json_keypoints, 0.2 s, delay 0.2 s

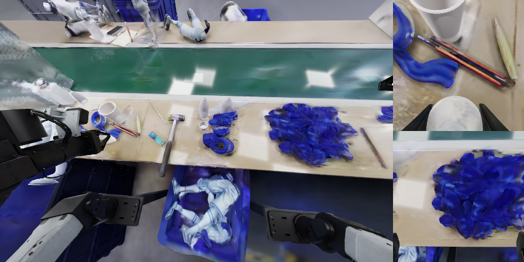R 272 -350 305, 46 1 -89, 1 -100 -1, 98. L 223 364 97, 61 12 -78, 18 -98 0, 37. Camera 100 7 450, 42 6 -91, 7 -100 -3
{"right": {"points": [216.1, -351.2, 411.6, 271.1, -290.6, 305.7, 272.1, -408.8, 304.7]}, "left": {"points": [149.9, 350.0, 191.1, 228.4, 336.0, 97.0, 218.1, 391.7, 97.2]}}

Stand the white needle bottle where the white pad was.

{"right": {"points": [216.1, -351.2, 411.7, 271.1, -290.6, 305.9, 272.2, -408.8, 304.8]}, "left": {"points": [143.7, 422.8, 185.8, 225.1, 428.6, 93.7, 203.7, 478.0, 93.7]}}
